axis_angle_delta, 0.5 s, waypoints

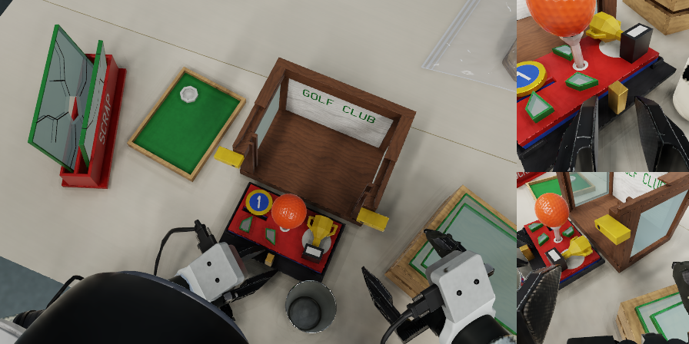R 278 -123 112, 49 76 -42, 84 -54 0, 83. L 214 17 33, 76 -55 -35, -59 -81 0, 27. Camera 99 -34 681, 32 17 -93, 46 -89 0

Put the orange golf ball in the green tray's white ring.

right position: 0.0 0.0 -0.1; rotation: -0.69 0.40 0.60 0.2
left position: -0.8 0.4 2.0; rotation: -0.49 -0.76 0.43 1.4; gripper: 2.8
